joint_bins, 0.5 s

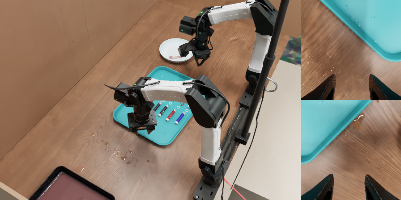R joints 1 93 65 -63 0 -40, 279 -245 98, -1 -1 -100, 66 -76 0, 39. L joints -3 99 72 -64 -1 49, 303 234 99, -1 1 -100, -80 -61 0, 40. Camera -74 849 1120, 32 -57 -76, -87 -49 0

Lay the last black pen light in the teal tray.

128 128 128 128 128 128 108 134 131 123 128 127 125 107
